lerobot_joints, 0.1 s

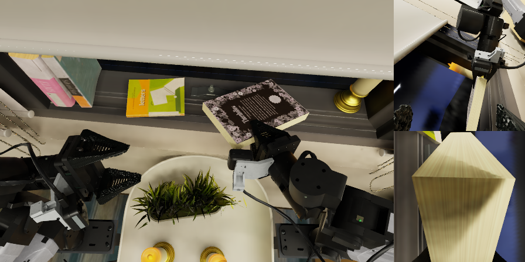R joints 65 39 24 -3 38 -70, 210 -119 223, 88 40 -24, 28 -4 96, 24. L joints -18 21 16 24 66 48, 100 114 304, 7 -99 13, -41 -15 -90, 73. Camera -22 -2 708, 42 1 -91, 2 -100 0
{"right_j1.pos": 64.6, "right_j2.pos": 38.8, "right_j3.pos": 24.3, "right_j4.pos": -3.3, "right_j5.pos": 38.3, "right_j6.pos": -69.8, "right_grip.pos": 25, "left_j1.pos": -17.6, "left_j2.pos": 20.8, "left_j3.pos": 16.4, "left_j4.pos": 23.6, "left_j5.pos": 66.4, "left_j6.pos": 47.6, "left_grip.pos": 77}

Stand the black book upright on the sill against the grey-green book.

{"right_j1.pos": 62.3, "right_j2.pos": 33.8, "right_j3.pos": 34.2, "right_j4.pos": -14.5, "right_j5.pos": 8.4, "right_j6.pos": -70.7, "right_grip.pos": 7, "left_j1.pos": -17.6, "left_j2.pos": 20.8, "left_j3.pos": 16.4, "left_j4.pos": 23.6, "left_j5.pos": 66.4, "left_j6.pos": 47.7, "left_grip.pos": 78}
